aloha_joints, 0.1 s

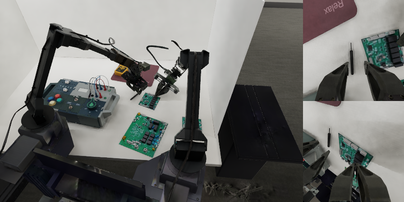R joints 12 51 -12 36 76 -14, 400 -76 37, -43 51 -74, 3 -82 -58, 0. L joints -35 33 9 3 38 -14, 390 33 43, 15 -7 -99, -41 -91 0, 32. Camera -368 -282 819, 66 20 -72, 29 -96 0
[-0.605, 0.576, 0.153, 0.051, 0.671, -0.239, 0.47, 0.212, 0.886, -0.213, 0.631, 1.329, -0.237, 0.00]

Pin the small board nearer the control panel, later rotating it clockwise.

[-0.605, 0.576, 0.153, 0.051, 0.671, -0.239, 0.46, 0.215, 0.917, -0.231, 0.629, 1.326, -0.242, 0.00]
